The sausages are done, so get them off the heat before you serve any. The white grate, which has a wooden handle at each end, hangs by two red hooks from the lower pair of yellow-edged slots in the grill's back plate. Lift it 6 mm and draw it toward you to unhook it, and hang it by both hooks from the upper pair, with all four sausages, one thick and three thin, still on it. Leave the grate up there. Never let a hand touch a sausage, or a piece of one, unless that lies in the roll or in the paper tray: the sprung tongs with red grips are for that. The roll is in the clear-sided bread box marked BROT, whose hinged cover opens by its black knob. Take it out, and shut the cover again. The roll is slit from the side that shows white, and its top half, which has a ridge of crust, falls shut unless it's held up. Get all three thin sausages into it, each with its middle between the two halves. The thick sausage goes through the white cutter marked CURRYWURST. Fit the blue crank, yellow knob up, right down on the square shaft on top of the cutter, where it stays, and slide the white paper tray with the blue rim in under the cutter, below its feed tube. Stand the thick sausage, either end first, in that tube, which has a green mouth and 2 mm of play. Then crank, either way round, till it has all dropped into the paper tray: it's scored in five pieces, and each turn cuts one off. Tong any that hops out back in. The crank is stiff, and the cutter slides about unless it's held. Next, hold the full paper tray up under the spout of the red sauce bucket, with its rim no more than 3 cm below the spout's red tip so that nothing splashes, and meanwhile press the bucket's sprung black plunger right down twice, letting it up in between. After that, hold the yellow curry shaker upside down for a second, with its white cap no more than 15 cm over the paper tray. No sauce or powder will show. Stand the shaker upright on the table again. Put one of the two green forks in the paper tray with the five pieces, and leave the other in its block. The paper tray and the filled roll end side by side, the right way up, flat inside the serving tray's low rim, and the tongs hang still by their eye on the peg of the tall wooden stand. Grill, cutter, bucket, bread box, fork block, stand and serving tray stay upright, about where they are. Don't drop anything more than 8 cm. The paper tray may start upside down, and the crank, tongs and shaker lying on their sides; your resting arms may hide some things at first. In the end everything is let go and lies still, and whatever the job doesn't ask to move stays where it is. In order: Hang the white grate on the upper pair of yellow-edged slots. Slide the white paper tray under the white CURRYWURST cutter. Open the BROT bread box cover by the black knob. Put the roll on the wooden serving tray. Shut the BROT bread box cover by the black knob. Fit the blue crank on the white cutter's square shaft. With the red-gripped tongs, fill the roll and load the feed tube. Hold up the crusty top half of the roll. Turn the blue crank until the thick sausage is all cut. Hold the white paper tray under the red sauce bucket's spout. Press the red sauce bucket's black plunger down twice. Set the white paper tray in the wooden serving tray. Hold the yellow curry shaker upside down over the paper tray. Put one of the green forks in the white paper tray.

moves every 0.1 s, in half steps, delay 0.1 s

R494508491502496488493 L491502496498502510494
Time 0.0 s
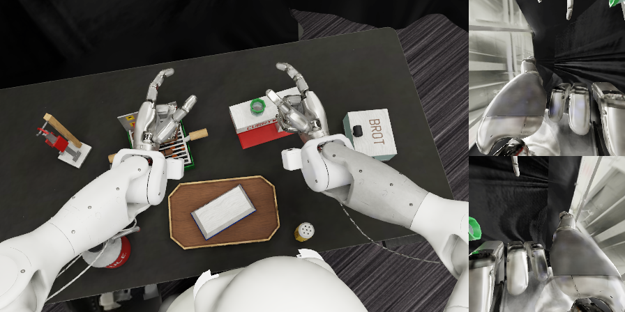C573 R521702353414470541478450416094e609682264 L475702349581481556455541579095e410667246

R486516479504490478493 L479502492495504517493
R474530463508482459481 L456504484491510535482
R465542449513476441484 L442508475488514551485e458440464
R463542448514474435481e508456512 L429510475488514555482e461440458
R460540452514474435487e499450518 L428516472487514559487
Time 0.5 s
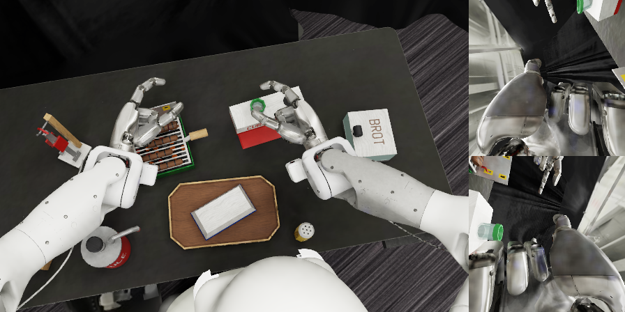C573 R514710343403502524476465409066e611674266 L466704345587512548451532581068e404658241

R460538462514474437488 L429522475489514559487
R457534468514472437494 L431530475491514557493
R462526477512476447500 L444532481495512548500
R466520486510478455500 L456530486497510540500
R463522491511476451500 L462532487497510536500
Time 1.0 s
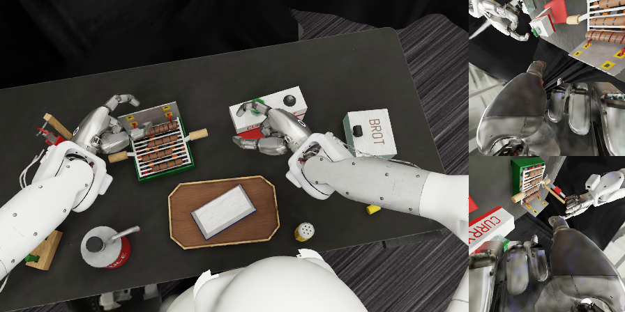C573 R504719334415553505486488402050e604659273 L449712338574558535450513585050e399646235

R458524494512476447500 L464532487498508532500
R451526501513474443500 L455544481494512542500
R446530506514470437500 L444556475490518553500
R440532517512470435500 L444554471486520554500
R436532525512472435500 L449548470482520554500
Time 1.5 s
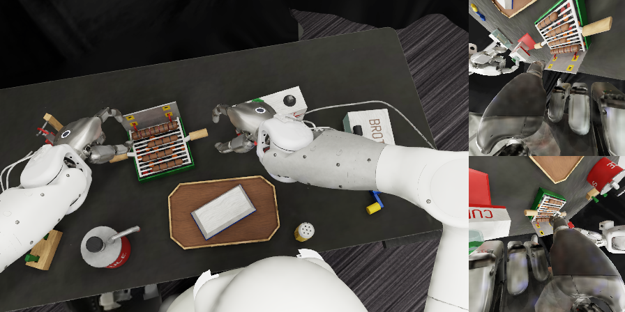C573 R491727335455589497508501400050e581646281 L437725332547585522459500591050e399643235

R443526524511476443500 L458538476483516546500
R452524519509480451500 L467530480486514534500
R466516516506486469500 L478520486490510522500
R477510506503490482500 L487512492495506513500
R491506502502496490500 L493504497499502506500
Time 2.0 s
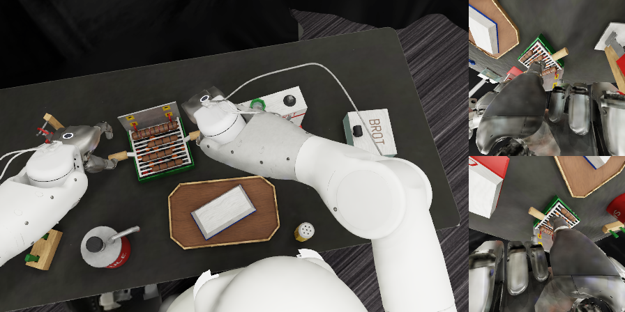C573 R479733341497600500527501404050e552646281 L428734327518598505472500596050e401640238

R496502497e504512503
Re509510504
hold
hold
hold
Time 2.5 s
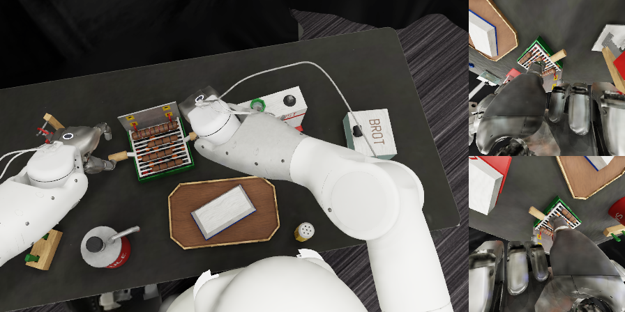C573 R479734341500600500528500404050e551648281 L427734326517598505472500596050e401640238

hold
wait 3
R499512504 L502512502
R499524506 L503524507
R497542506500500502491 L506542511500500500491
R496556509500500502491e492560499 L510556514500500500491
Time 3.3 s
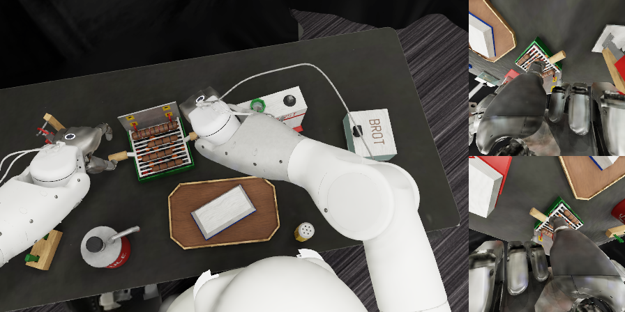C573 R479737342500600501527501404047e550651281 L427738327516599505472500596047e402642240

R497552506500500500493e494558497 L509552508498500500493
R500544502 L506544503
R502534502500500500494 L500536502500500500495
R500530498 L500532500
R500524498 L500524498
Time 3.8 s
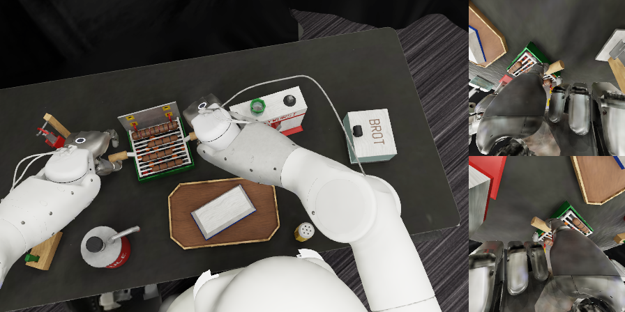C573 R479749344500600501527501404032e548662280 L427750329516599505472500596033e406648246

R500518498e507530497 L500518498
R498510500500498500493e510526500 L502510500500502498493
R502506500498500500493 L504504501500502498493
R498500500498500500495 L502500500500500500495
hold
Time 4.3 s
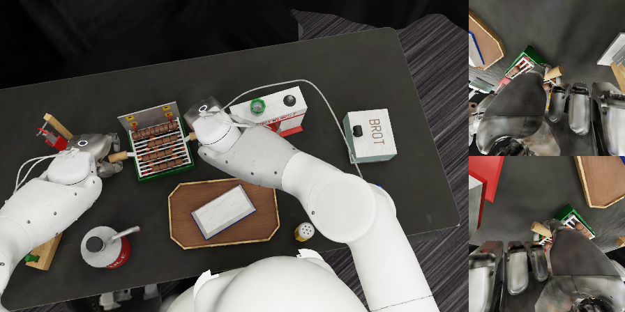C573 R479752344500600501528501404023e549667279 L428753329516599504472500596024e407650247

R496500497 L502500500
hold
R496502497500500502494e510514500 L502500502500500500494
R498502498500500500494e510516500 L502502502500500500494
R500500500500500500494 L502500502500500500495
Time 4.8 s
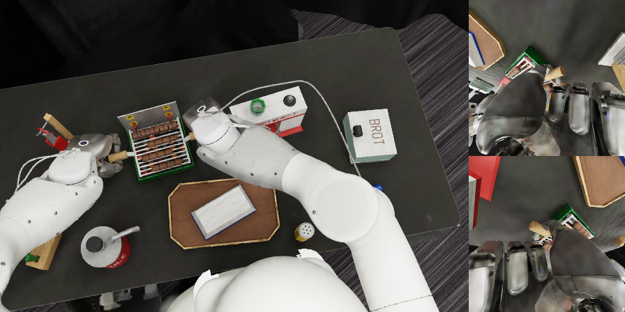C573 R478752343500600500528500404017e549669279 L428753329516599504472501596017e407650247

R500500500500500500495 L502500500500500500495
R500502500500500500486 L502500500500500500486
R500502500500500500486 L502500502502500500486
R500500500500500500486 L502500502502500500486
Re506510499
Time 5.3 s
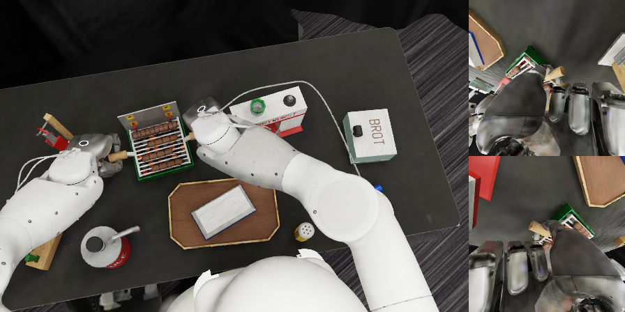C573 R478752343500600500528500404017e549669279 L428753329516599504472500596017e407650248

Re506510499
hold
hold
hold
R500498500 L502496500
R500494500 L502494500
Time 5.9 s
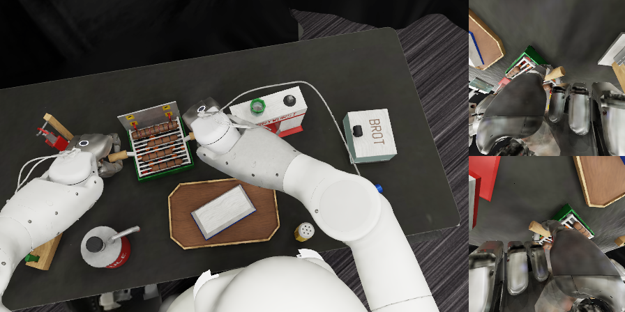C573 R478752343500600500528500404017e550670279 L428753329516599505472500596017e407650247

R500492500 L502492500
R500490500 L500490500
R500492498 L500492498
R501496494 L503496496
R502498490e518512501 L504500491
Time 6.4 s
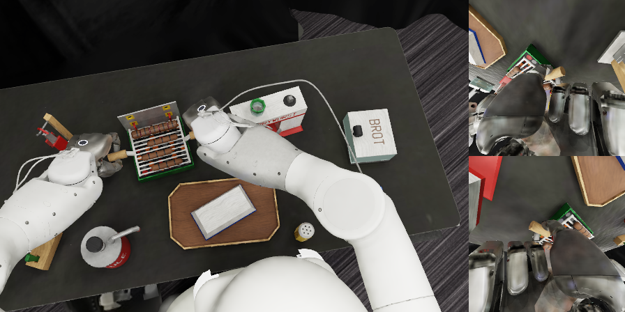C573 R478751343500600500528500404017e551669280 L428751329516599505472500596017e406649247

R502498488e522512502 L504500489
R503500486 L505500487
R503498486 L505500487
R502486490 L504488491
R501474496 L503474494
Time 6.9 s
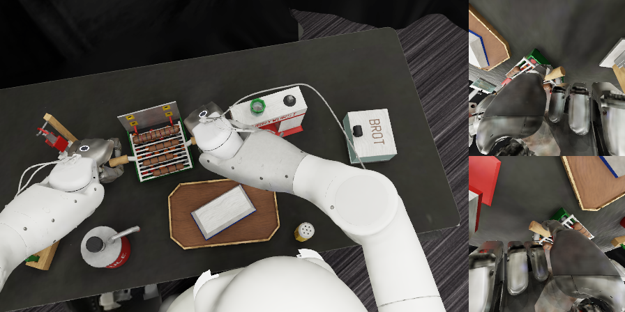C573 R479751340500600500528500404017e555669281 L429751325516599505472500596017e405648245

R498462498 L500464498
R498456500 L500458500
R498464502 L500466502
R500474502 L500476502
R500486500 L502488500
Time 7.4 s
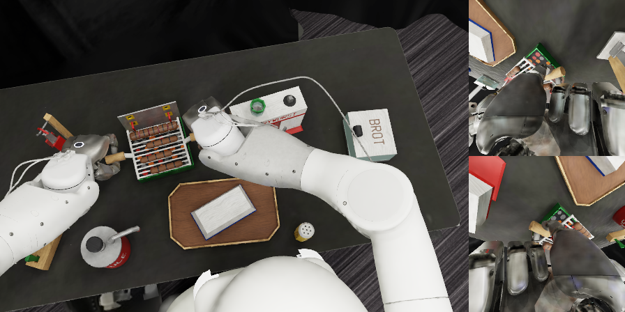C573 R479742339500600500528500404017e558665282 L429742325516599505472500596017e403643241

R498494500
R498496500
R498496500
R498496502
R498498502
hold
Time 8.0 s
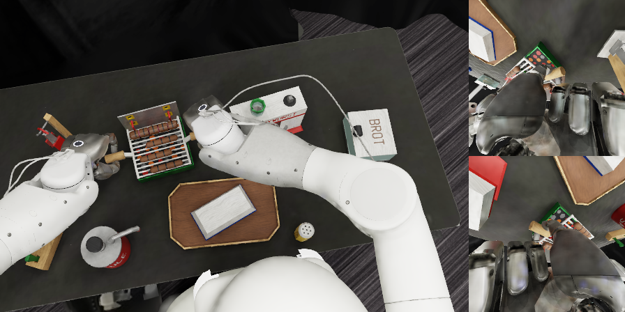C573 R479741339500600500528500404017e559664282 L430741325516599505472500596017e402643241

hold
hold
R497498506 L499500506
R496500511 L496500511
R496500511 L496500509
R496500509 L498500510
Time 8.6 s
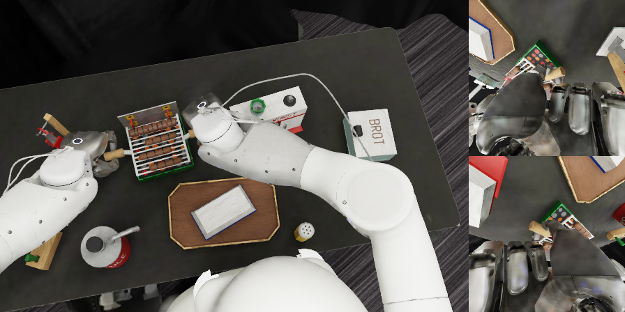C573 R479741341500600500528500404017e558664282 L429741326516599505472499596017e403643242

R496500509 L498502510
R496502509 L499502508
R497502507 L499502508
R499504504 L499504506
R500506502 L500506502
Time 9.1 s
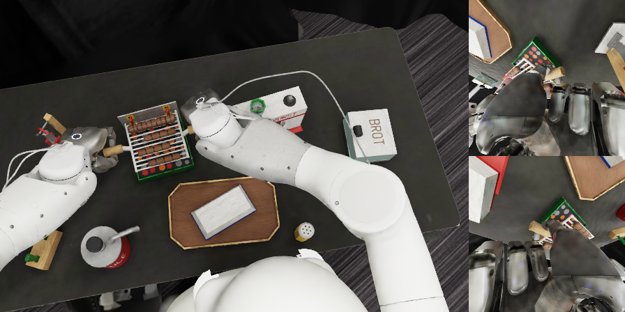C573 R478741343500600500528500404017e555665281 L428741329516599505472499596017e404643243

R498508500 L500508500
R500508500 L500508500
R500506500e502516498 L500506500
Re502514498
hold
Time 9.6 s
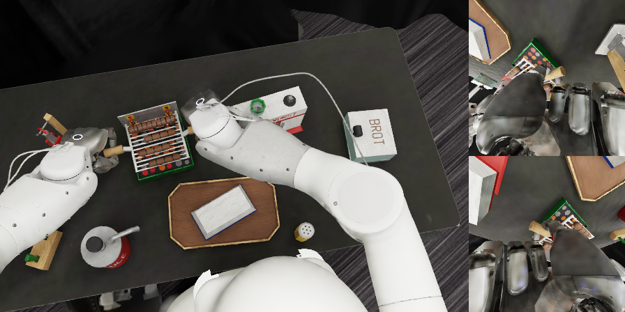C573 R478742343500600501528501404017e555667281 L428743329516599505472500596017e404644244

hold
hold
R500502500500500500514 L502502500500500500514
R500502500500500500506 L502502500500500500506
hold
hold
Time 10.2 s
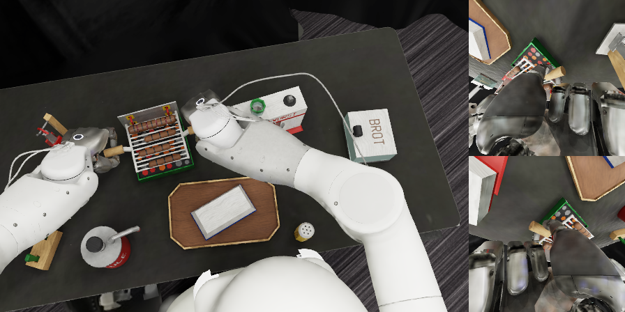C573 R478742343500600500528500404021e555668281 L428743329516599505473500596020e405644244

hold
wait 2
R500500500500500500520 L500500500500500500520
R500500500500500500520 L500500500500500500520
R500500500500500500509 L500500500500500500509
hold
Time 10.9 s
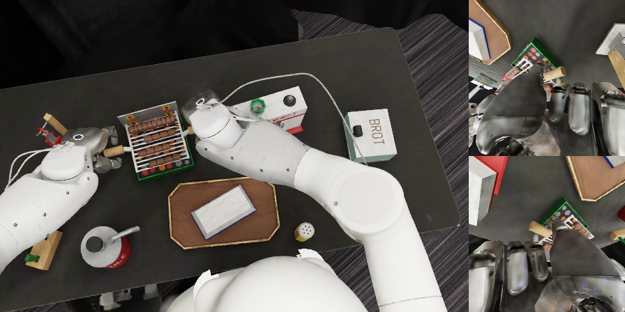C573 R478743343500600500528500404036e555668281 L428743329516599505472500596036e405644244

hold
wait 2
R500490500500500500506 L500490500500500500506
R500480500500500500506 L500482500500500500506
R511454496500500502500 L505460497498490491508
R522432490499500506500 L511442496495480485506
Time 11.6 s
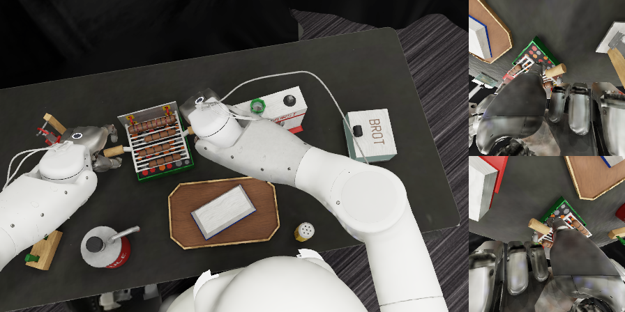C573 R478739343499600500529501404042e559666281 L429740329517598505471501596043e404643243

R555422480499500516500 L524450492491462472517
R582422464498496524500 L537466489487446461515
R598424467497498526500 L539478485483444458519
R592424462497498528500 L541480485484444456514
R593422460495498528495 L546482480483442458515
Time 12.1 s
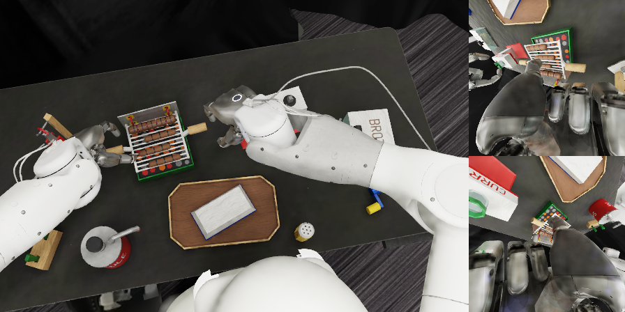C573 R495719334481598498532504405042e588656280 L438729326546589508438526574070e401641238

R592422462495496528495e624472438 L553482477481442462511e502486502
R593422460497496528500e614478426 L560486471476442465511e515464519
R593422460497498528500 L567486470474442467507
R591424460497498528500 L573488467472442466506
R591424460497498528500 L578490464469444468500
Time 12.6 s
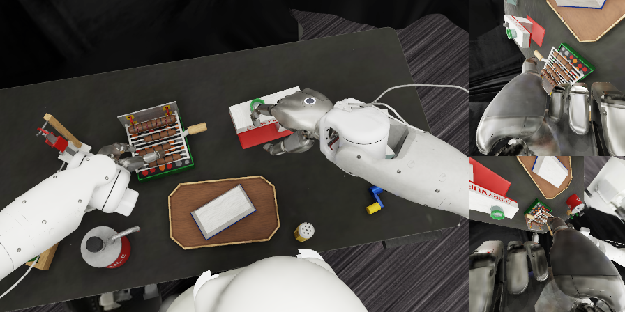C573 R519697322456589493534509406040e620652261 L454726319566571524425563522088e403636240

R591424460497496528494 L581492460467446469500
R593424458497496526494 L583494459465446471500
R587426459495498526500 L581500458463446471500
R580430462495498526500 L579504460463446471500
R560448471499498518500 L570512462461446470500e512532521
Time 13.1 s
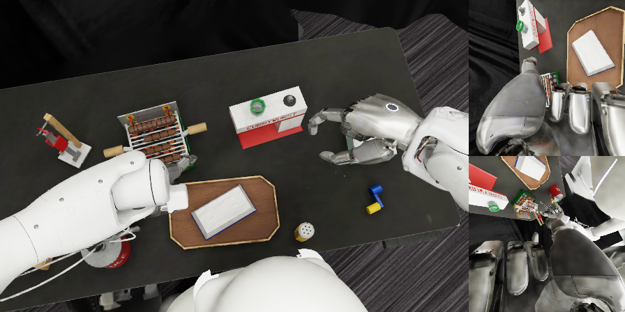C573 R543677311435575488535515407033e636655236 L476724308569561539451579462090e407638246

R544464480500498512500 L562520465459448470500e523510529
R535470484498498512500 L554526473457448470500
R531472485498498510500 L551534477455446469500
R518484491 L538546481453450471500e517530519
R504496499 L527550487453454471500e521516520
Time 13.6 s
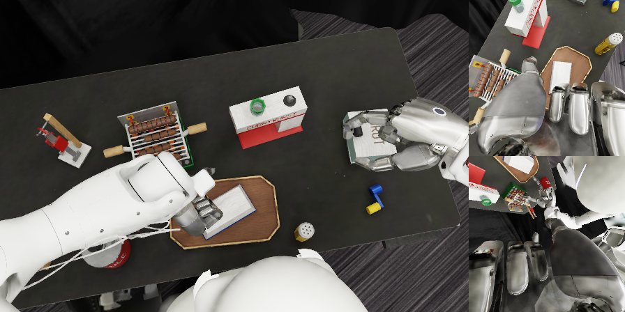C573 R553668306428567486535518408033e639658226 L491731300564560548503560420090e411648251

L520552493455454469500
L516558493455454469500
L513552494460460474500e518530514
L511542496466468477500e520522514
L506528499477478483500
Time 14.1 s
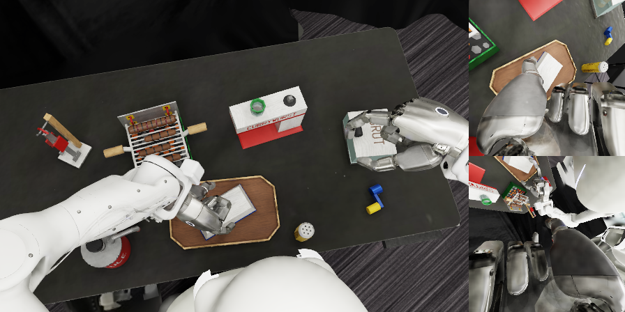C573 R554668306427567486535518408033e639658225 L496745298561563548549517415090e415655255

L505518497485486491500
L504508499494494497500
hold
hold
hold
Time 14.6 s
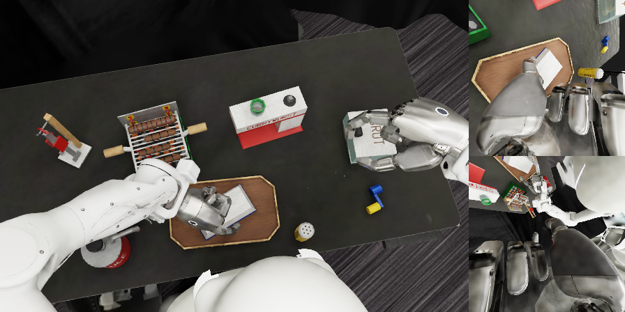C573 R554668306427567485535518408033e639658225 L497748298560564548558506418090e417659256

L501510504
L507520507
L513528507
L515534509
L513528508
L511522506
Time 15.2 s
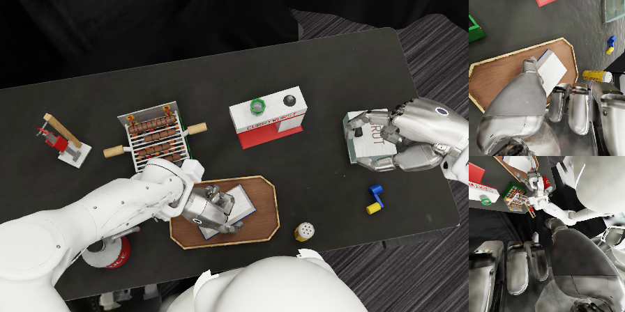C573 R554668306427567485535518408033e639658225 L499755300560564548558507419090e421663258

L509518504
L507514503
L504506503500500498460
L502500500500500498460
L500500500500500500460
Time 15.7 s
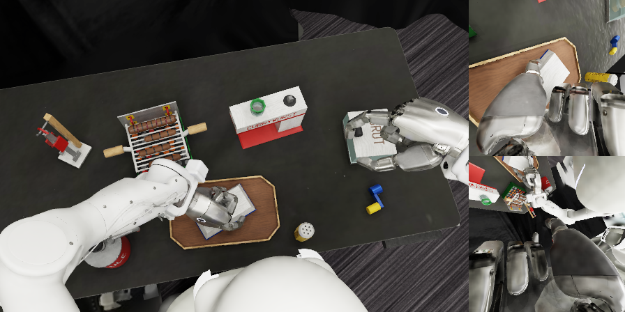C573 R554668306427567485535518408033e639658225 L500758301561564548557507418068e423666259

L500500500500500500460
L500500500500500500460
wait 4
L500484500
L500470500
L500452502506500499490
